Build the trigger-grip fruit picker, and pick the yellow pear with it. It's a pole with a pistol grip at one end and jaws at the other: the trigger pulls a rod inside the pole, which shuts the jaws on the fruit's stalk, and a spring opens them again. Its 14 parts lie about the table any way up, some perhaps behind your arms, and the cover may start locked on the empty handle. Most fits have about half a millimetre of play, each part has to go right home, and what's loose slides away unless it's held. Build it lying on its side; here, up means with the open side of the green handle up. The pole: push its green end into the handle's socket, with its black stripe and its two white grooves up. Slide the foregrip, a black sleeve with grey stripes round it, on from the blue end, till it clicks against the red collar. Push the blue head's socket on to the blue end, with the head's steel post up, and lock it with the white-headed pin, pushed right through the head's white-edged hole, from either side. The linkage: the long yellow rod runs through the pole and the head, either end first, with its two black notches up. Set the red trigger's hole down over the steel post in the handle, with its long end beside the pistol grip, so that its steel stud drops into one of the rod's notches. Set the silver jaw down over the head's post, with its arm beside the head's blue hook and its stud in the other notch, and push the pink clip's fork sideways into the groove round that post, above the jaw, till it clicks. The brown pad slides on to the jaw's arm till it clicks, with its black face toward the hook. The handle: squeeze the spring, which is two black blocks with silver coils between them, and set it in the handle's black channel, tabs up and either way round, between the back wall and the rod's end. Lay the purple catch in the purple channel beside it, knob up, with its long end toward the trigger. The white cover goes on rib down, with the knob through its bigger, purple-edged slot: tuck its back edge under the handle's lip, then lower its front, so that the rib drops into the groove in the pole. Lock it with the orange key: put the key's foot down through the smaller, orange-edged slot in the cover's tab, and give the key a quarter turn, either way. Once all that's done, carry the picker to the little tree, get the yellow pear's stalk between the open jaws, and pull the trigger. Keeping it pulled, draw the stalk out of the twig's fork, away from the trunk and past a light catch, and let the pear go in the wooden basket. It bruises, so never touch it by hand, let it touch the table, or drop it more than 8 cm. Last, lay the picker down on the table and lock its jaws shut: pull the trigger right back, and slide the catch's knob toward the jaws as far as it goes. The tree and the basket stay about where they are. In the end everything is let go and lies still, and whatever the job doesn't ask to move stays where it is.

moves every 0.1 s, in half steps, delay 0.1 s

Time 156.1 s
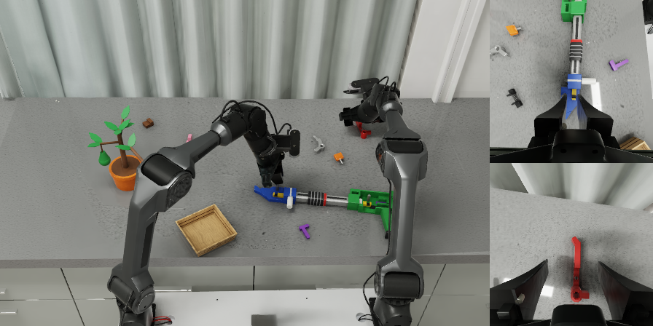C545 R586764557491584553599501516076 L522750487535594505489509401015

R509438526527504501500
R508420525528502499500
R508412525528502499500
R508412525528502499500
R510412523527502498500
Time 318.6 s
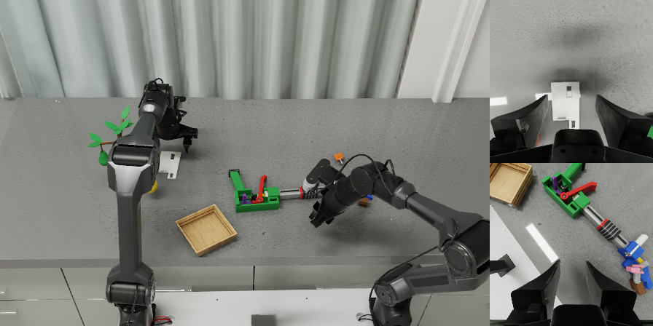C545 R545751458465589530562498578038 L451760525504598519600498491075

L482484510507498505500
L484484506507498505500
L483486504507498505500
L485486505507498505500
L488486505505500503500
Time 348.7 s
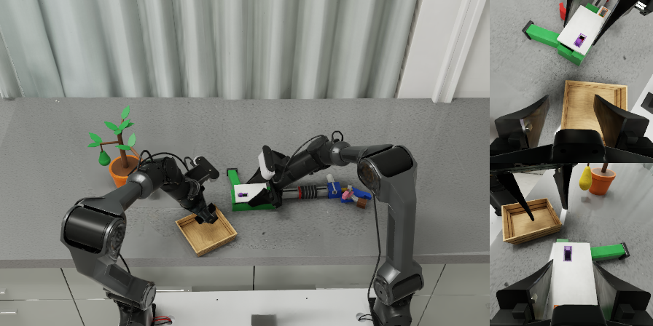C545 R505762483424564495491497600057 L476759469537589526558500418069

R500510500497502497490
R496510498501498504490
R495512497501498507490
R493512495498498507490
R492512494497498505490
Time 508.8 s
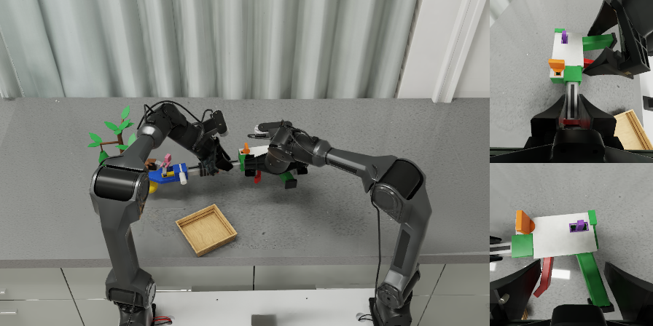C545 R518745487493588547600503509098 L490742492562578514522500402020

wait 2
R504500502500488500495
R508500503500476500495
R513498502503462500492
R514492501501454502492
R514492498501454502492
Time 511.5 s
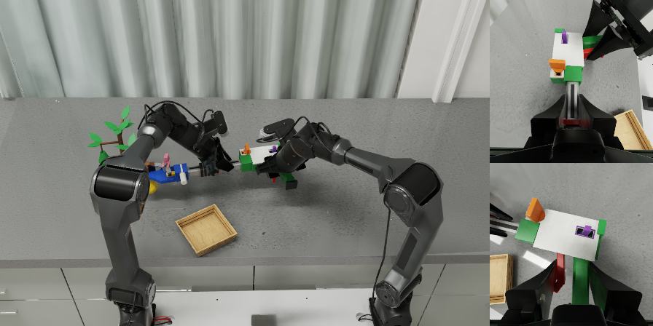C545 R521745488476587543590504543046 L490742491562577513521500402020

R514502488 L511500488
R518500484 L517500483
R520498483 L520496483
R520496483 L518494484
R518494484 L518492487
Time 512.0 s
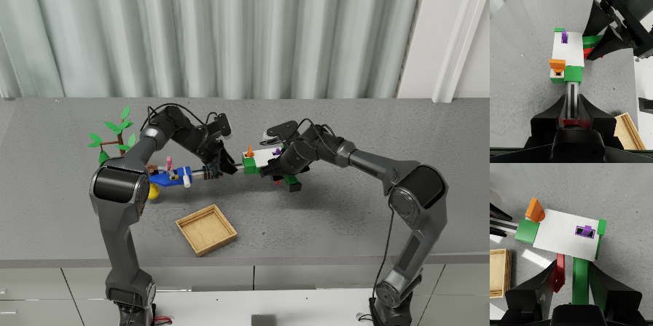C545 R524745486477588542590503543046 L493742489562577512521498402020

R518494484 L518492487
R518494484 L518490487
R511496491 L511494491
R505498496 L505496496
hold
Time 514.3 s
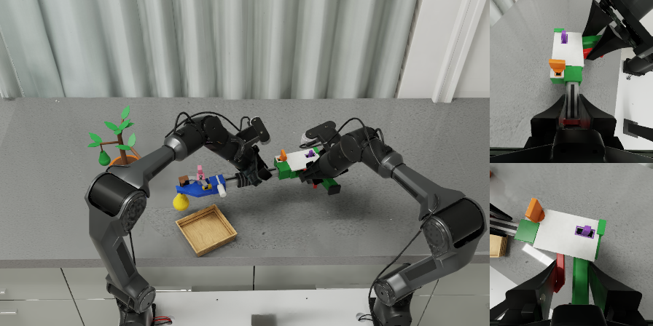C545 R545737476472587540586503552045 L514734475561577518530499405020

R554512480499486498500 L552506471501488502490
R551518483499488498500 L550514475503488503490
R535542491499492498500 L536538487504492505490
R520564499499494498500 L521560497505494503490
R507566505 L507564508508498503490
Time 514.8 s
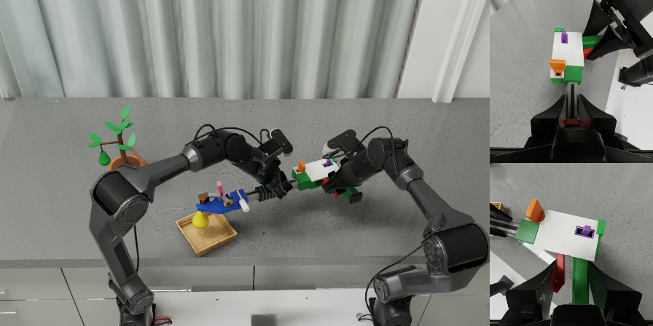C545 R556741470469587538582504558045 L525738468559578521537497407020

R501556510 L500554513508498503490
R499532511 L499530517510500502490
R498516513 L497516515508500503490
R496508511 L497508515508500503490
R496508511 L496506514508500503490
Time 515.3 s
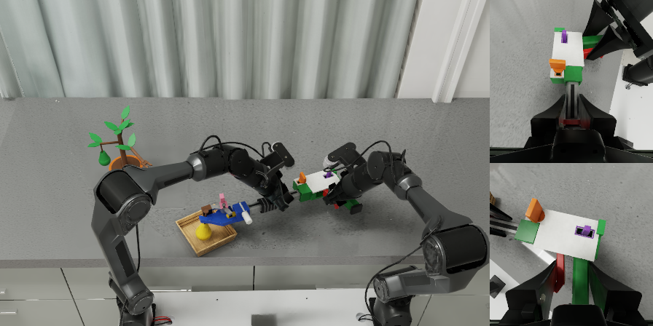C545 R557749470469587538581503558045 L526745467559578521538497408020

R496508511 L496506514508500503490
R496508511 L496506514508500503490
R497508508 L496504514507500502490
R497504505 L498504510
L498502507
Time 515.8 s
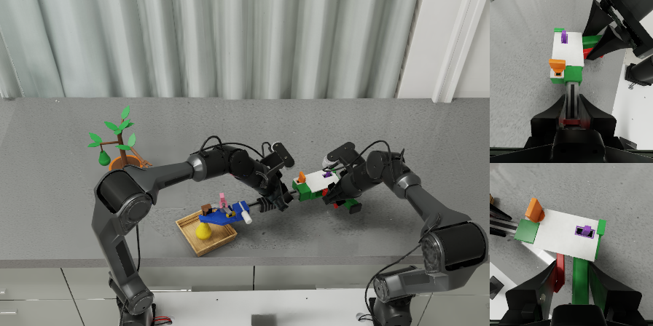C545 R556749471469587538581503559045 L525746468558578523538499408020

L498500507
L498498504
L498498504
hold
hold
hold
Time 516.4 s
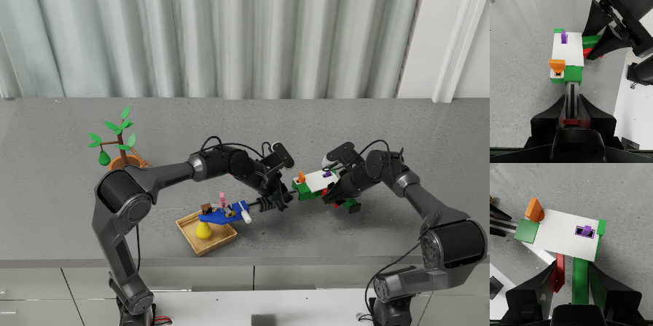C545 R556750471469587538581503559045 L525746469558578524538500407020

R497500497500506500540
R496500495500512500540
R493500495498528501540 L503498497
R492498497500540503522 L509492492
R490496501501548504508 L511492491
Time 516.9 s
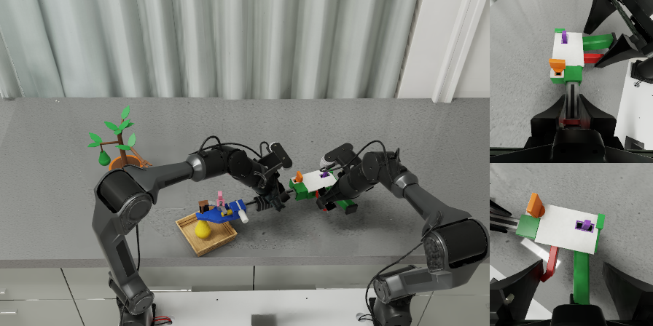C545 R556750470473589538584503553095 L524747470557579525538502407020

R490494503504550505500 L509492492
R491492508507544505500 L508492493
R492490509507534505500 L508494493
R496490511507522502500 L506494495
R498492510507512502500 L503498495
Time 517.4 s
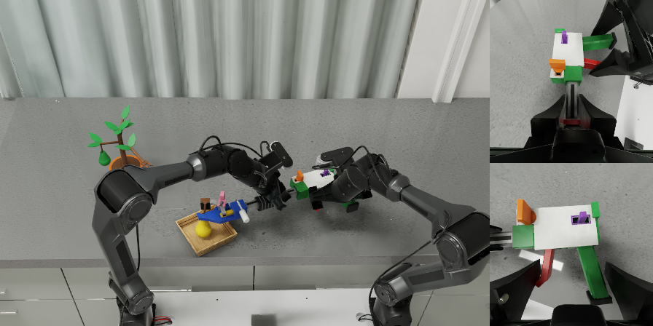C545 R554750469484589542596503529099 L524746470557578525539501408020

R498494510506506500500
R498496510
R498496510
R498496510
R498496510
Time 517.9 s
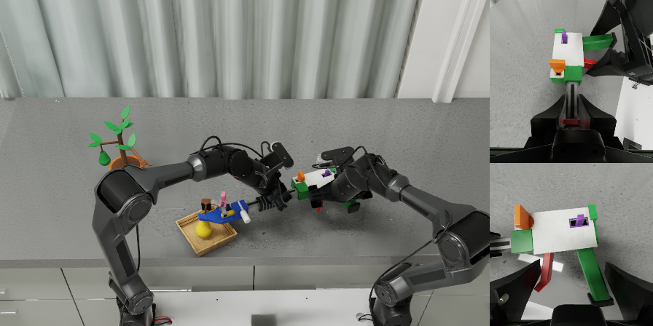C545 R554750469486589543597503526099 L525746469558578525538501408020

R497496508
R497496505
R498496504
R498498501
hold
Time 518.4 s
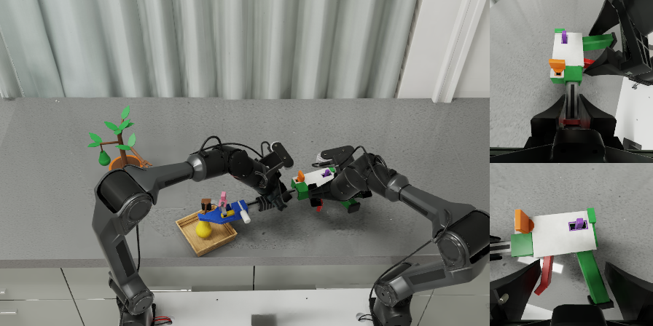C545 R554750470486588545597503525099 L525746469558578524538501408020

R509494495 L508500493
R519488489 L516498488
R528480481499500498500 L527498482
R537474473 L534500481
R542470469 L538502480
R541466468 L540504479
R538466470 L540502482
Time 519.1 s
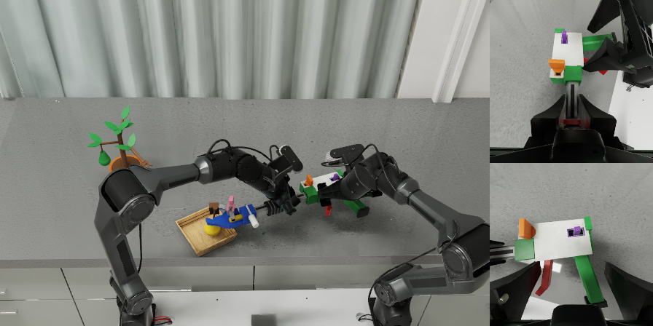C545 R560745467487588545597501525099 L530746465558578523538500407020

R535470470 L537500484
R528478471 L532498491
R520484475 L527496495505500496490
R511492482 L517496501
R505496488 L511494506506500498490
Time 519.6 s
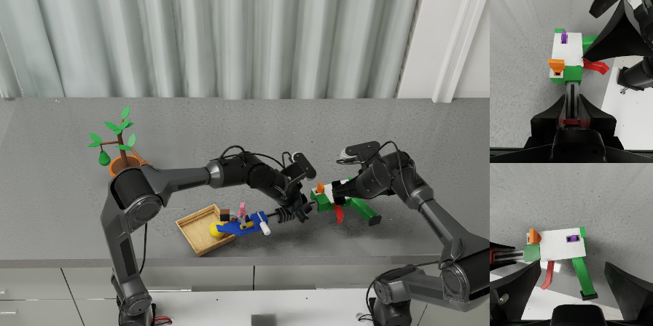C545 R566740463487588546597501525099 L536747460557579522538499407020

R499498490 L508494509506498498490
R498500491 L505494509
R496500493 L505494509
R496500493 L505494509
R496500493 L504494507
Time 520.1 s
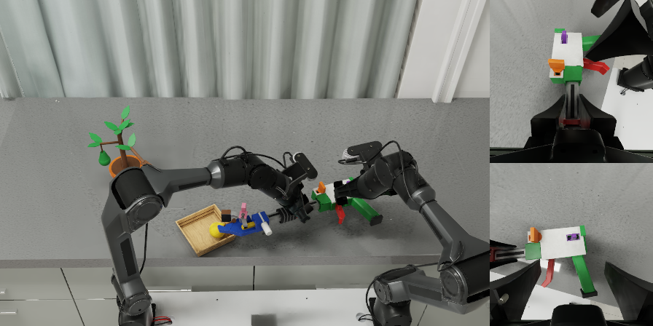C545 R567740462487588545597501525099 L537746460557579523538499408020

R499500496 L504496505
L503498503
hold
hold
hold
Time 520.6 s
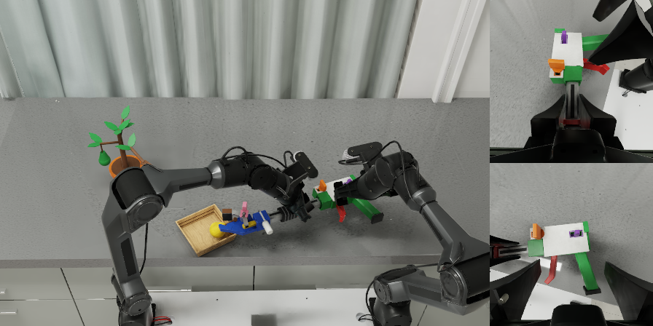C545 R567739462486588545597502525099 L537746461558578525538501408020

R500500500500502500460 L512482495
R500500500500502500460 L521466490498502501490
R500500500500502500460 L500474524499504511490
R500500500500502500460 L471494562499508520490
R500500500500500500460 L442516589500514524490
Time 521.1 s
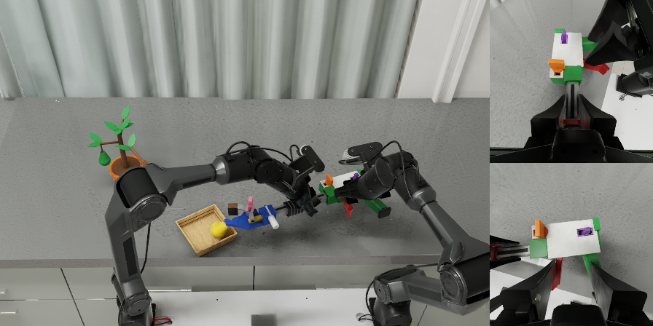C545 R567740462486588545597503525044 L540741463558578525537502407020

R500500500502500499464 L427530599497518524490
R500500500502500499480 L421526592494524518490
L421520583494530511490
R489496515494502505500 L422506572494532502490
R475492529488504510500 L424496565495534497490
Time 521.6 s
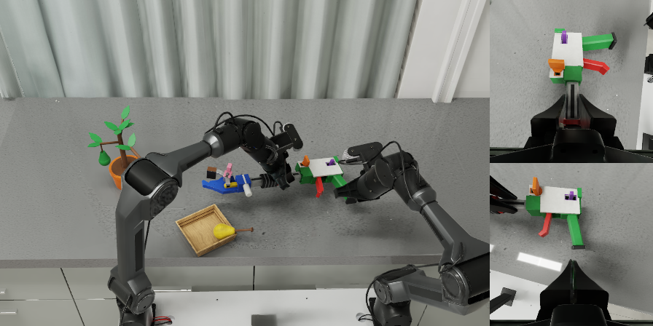C545 R567739462486588545597503524000 L526745486550584519526507404020

R454484550480508520500 L427486553495534491490
R441488566473510523500 L430482544497536487490
R433490579468514527500 L436482533496536483490
R431490583468516530500 L443484525496536480490
R433494584468516533500 L457502508493532480490
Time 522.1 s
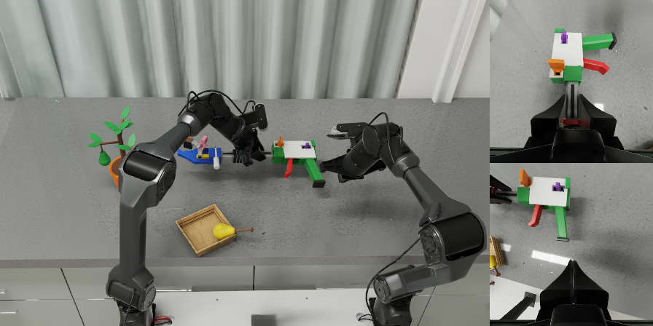C545 R557736475478592533597517517000 L510744505556581514508512401020

R435496584468516533500 L469516495492528481490
R437506583471516533500 L492536475484526485490
R440514581475516535500 L507552462474526488490
R448520568476514531500 L515556453470522489490
R454522560477512528500 L514550449470520489490
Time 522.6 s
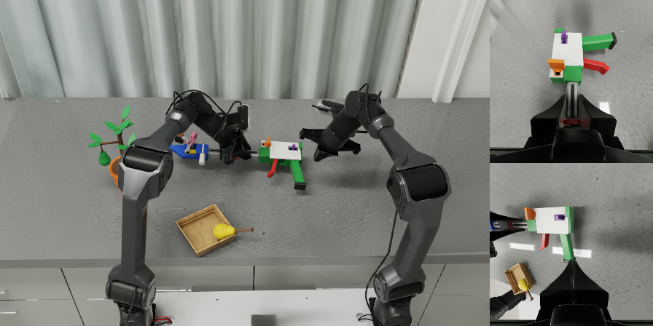C545 R545739495464592519593536500000 L502753512560580509497513401020

R464520544481508524500 L514534449474518488490
R471516530485506523500 L514522451475516487490
R479500510492504518500 L514504451478514487490
R483484499496500514500 L511496451480512489490
R487470490502500511500 L509494452480512489490
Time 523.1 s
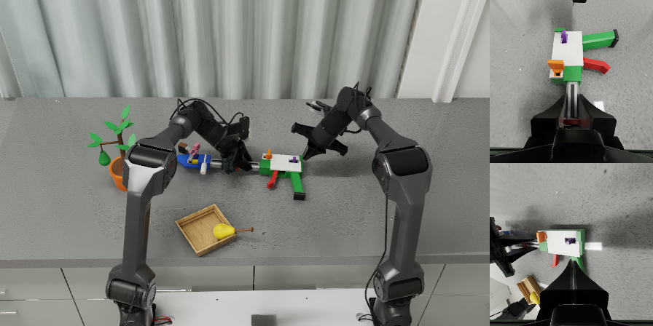C545 R541749505457590510589544489000 L503761511560580502493508401020

R488468489502500511500 L508494451480512489490
R488468486502498511500 L508494451480512489490
R490468488502498511500 L508494451480512489490
R490468488503498510500 L508492457482510492490
R491472487502498509500 L507490462485510492490
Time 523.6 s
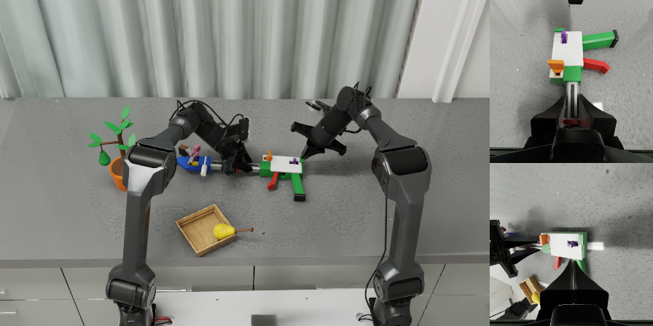C545 R540748506455589510588546488000 L504762509562579500492506400020

R494478487 L505490469488508495490
R498488491 L505490478492506497490
R500496494 L501492486496502498490
L502492493
L500492497
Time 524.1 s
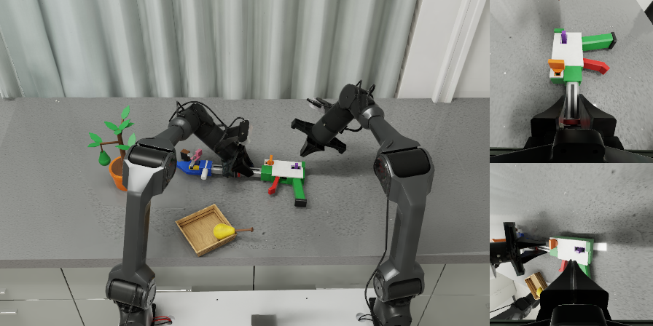C545 R539745504452587510587548489000 L504762506563577494489501401020

L502494499
L502496499
hold
hold
hold
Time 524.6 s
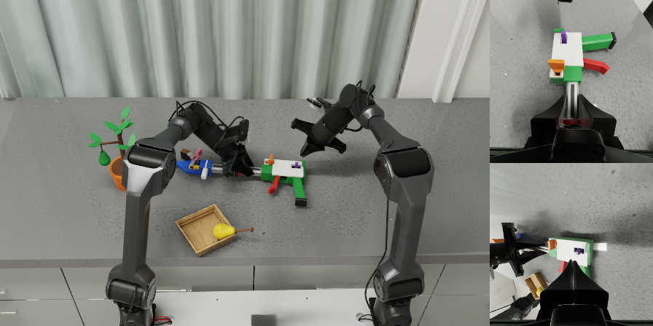C545 R539745504452587510587548489000 L504761505564577494489501401020

hold
L500508500498502501490
L502514499
L503522500496502501490
L503528500
L503526500
L503518500
L501512502
L501510502
L501512502
L501512502
L501510502
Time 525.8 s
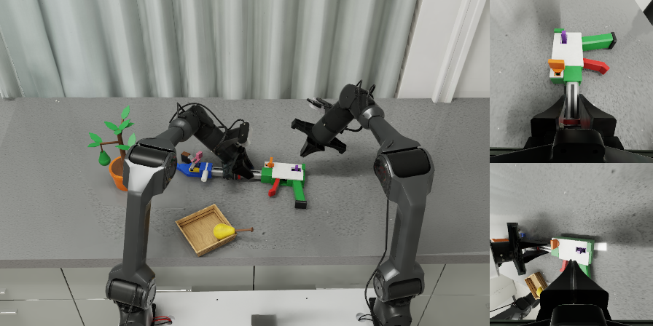C545 R539745504452587510587548489000 L504763505563577492488499401020

L501508502
L501506502
L501506502
L500504500
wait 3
L500502500500500500521
L499500498500500500521
L499500498500500500516
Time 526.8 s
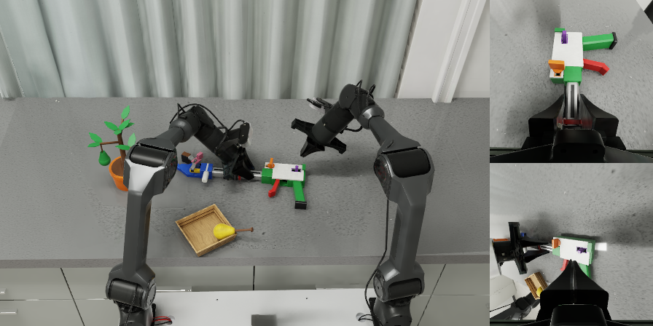C545 R539745504452587510587548489000 L505764505564576492489499401030

hold
R520500501502502499500 L489484502503498500500
R539500503 L480464504506494500500
R559500504506502500500 L483442499511492501500
R569500504508502501500 L485432492513492502500
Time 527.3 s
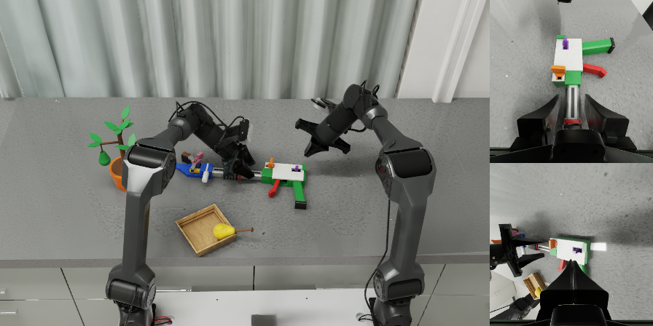C545 R543745504453587511587548488000 L505759505565576495489503401039

R561500500507502499500 L507456468512506508500
R549500502507502499500 L528484447512520514500
R528500502 L549510419514538522500
R513500502 L557520401515548527500
L554522391522556529500
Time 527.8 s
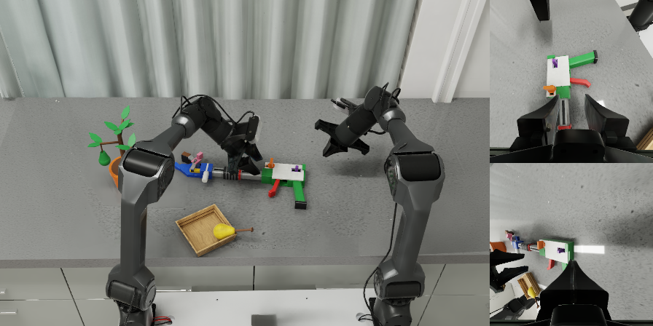C545 R554745504453587515587549489000 L510750496560580496477513404039

L550522386525560529500
L538526391529562531500
L530526397532564531500
L517530428537560534500
L506534452543558534500
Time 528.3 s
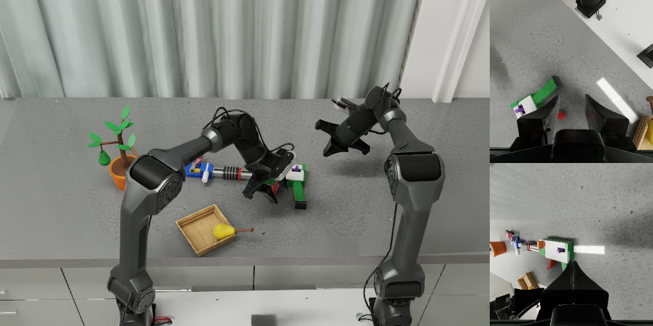C545 R554745504453587515587549489000 L522751472542590490435522427039

L498534491548552535500
L496530517553548534500
L497524545554542532500
L501520565556538531500
L502514580557534530500
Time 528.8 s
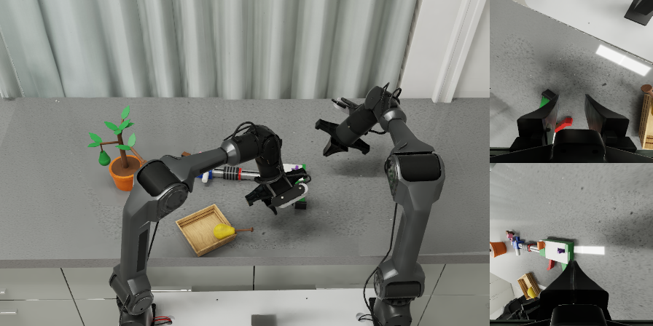C545 R554745505453587516587549489000 L523754468522597506410523463039

L505508588557530530500
L509496590555528527500
L512490590553528525500
L511486586552526524500
L511484583552526524500
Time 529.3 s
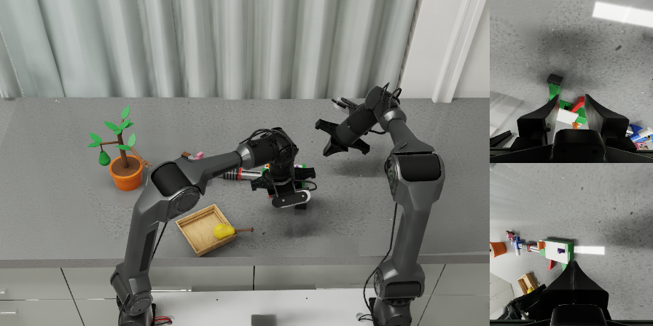C545 R554745505453587516587549489000 L525754479511595530402515488039

L514484580549524521500
L517484578547522521500
L517488575545520519500
L516492574543520519500
L510506570535514513500
